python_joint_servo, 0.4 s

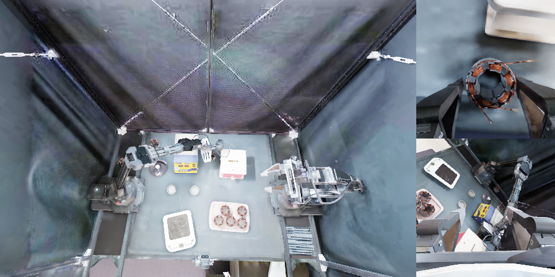R joints -4 -57 27 3 56 128, -5 -227 423, 1 89 -45, 64 34 69, 64. L joints 31 33 -4 -13 41 30, 255 -18 23, 5 -37 -93, -99 -14 0, 64. Camera -178 5 1151, 44 0 -90, 2 -100 1
right.servo_j([-0.068, -0.999, 0.472, 0.052, 0.974, 2.229])
right.gripper.move(0.064)
left.servo_j([0.539, 0.583, -0.077, -0.222, 0.715, 0.518])
left.gripper.move(0.064)

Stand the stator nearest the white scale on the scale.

right.gripper.move(0.065)
left.servo_j([0.532, 0.583, -0.077, -0.230, 0.711, 0.530])
left.gripper.move(0.044)
